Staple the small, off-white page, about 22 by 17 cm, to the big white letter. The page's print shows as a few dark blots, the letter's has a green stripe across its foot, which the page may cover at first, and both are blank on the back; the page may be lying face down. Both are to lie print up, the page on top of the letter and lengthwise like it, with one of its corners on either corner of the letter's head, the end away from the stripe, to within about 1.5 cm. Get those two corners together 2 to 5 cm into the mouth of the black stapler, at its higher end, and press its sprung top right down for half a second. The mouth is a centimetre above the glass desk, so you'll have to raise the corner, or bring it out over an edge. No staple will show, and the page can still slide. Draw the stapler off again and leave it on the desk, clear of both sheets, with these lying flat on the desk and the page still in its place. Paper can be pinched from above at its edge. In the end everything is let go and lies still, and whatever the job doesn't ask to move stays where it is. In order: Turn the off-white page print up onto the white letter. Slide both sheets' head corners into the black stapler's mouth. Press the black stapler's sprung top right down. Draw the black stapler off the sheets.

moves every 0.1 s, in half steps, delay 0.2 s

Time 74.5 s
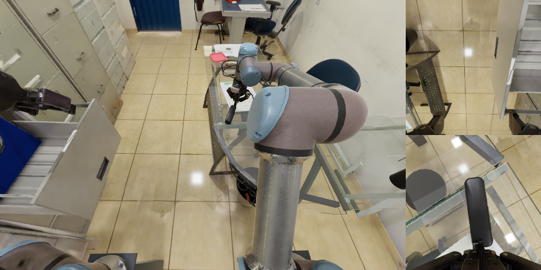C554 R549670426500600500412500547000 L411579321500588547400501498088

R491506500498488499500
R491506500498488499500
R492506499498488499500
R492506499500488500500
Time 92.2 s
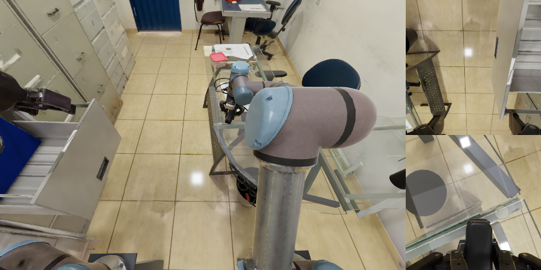C554 R541681411500600501406499535037 L411579321500588547400501498088

R502500501500500500463
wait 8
R494498489
R490496478
R486496468
R485494465
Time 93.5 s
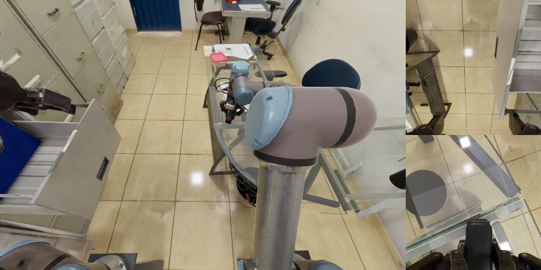C554 R542681411500600501406499535037 L411579321500588547400501498088

R485494460
R485494460
R483494460
R485494460
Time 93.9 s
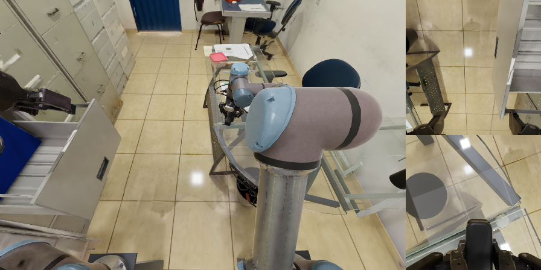C554 R540681406500600500406499535037 L411579321500588547400501498088

R484492462
R487492466
R487494470
R491494472
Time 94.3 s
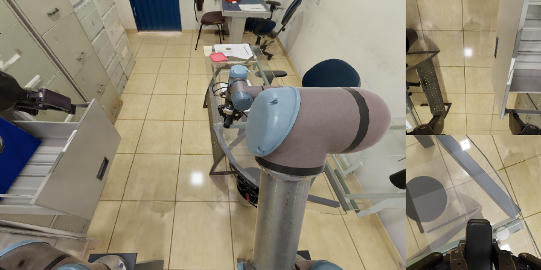C554 R538681402500600500406500535037 L411579321500588547400501498088

R492496474
R495496476
R494496478
R495496481
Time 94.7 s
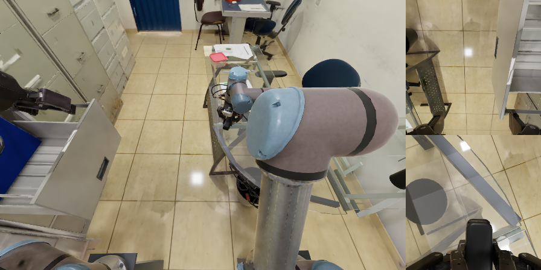C554 R537681398500600500406500535037 L411579321500588547400501498088

R497496481
R497496483
R498496486
R497496488
